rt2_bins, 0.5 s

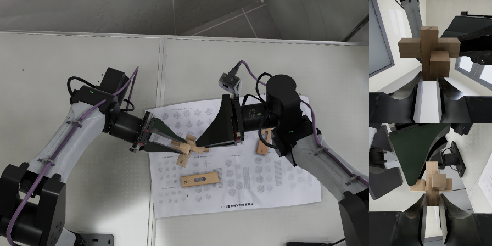R 254 8 170, -16 98 -13, -5 -14 -99, 19. L 238 58 194, -31 -93 -20, 95 -32 1, 19. Camera 146 42 1028, 17 1 -99, 4 -100 0

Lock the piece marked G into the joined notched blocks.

0 128 128 128 128 128 128 255 128 128 128 128 128 128 255
